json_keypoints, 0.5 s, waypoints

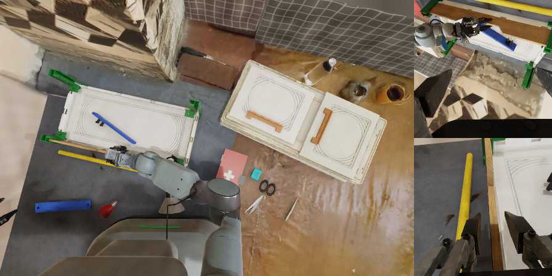R 330 276 75, 17 80 -58, 98 -22 -1, 33. L 153 470 363, 54 -53 -65, 28 84 -46, 101. Camera 303 -199 1137, 9 2 -100, 0 -100 -2
{"right": {"points": [309.0, 180.9, 144.6, 304.2, 282.1, 75.2, 355.4, 270.7, 74.9]}, "left": {"points": [88.1, 534.1, 440.9, 170.1, 521.0, 335.2, 135.7, 418.9, 390.6]}}

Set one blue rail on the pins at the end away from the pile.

{"right": {"points": [298.4, 132.2, 180.4, 292.9, 233.5, 111.1, 344.9, 222.0, 110.6]}, "left": {"points": [88.3, 534.0, 440.8, 170.3, 520.7, 335.2, 135.7, 418.8, 390.5]}}
